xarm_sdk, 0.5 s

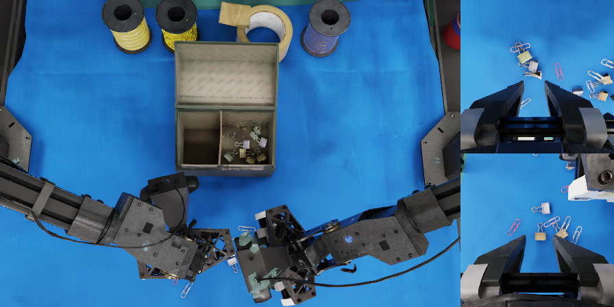R -179 -57 37, -14 45 -88, 95 30 0, 33. L -167 67 37, 1 1 -100, 26 -97 -1, 27. Camera -159 11 781, 23 -2 -97, 1 -100 2
right.set_servo_cartesian([-178.5, -57.5, 37.2, -179.8, -28.5, 107.2])
right.set_gripper_position(464)
left.set_servo_cartesian([-167.4, 67.4, 36.6, -179.6, -0.7, 14.8])
left.set_gripper_position(373)

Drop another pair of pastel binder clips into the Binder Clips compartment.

right.set_servo_cartesian([-178.4, -57.6, 37.1, -179.8, -28.4, 107.2])
right.set_gripper_position(465)
left.set_servo_cartesian([-149.1, 81.3, 43.7, -179.5, -0.5, 16.5])
left.set_gripper_position(384)
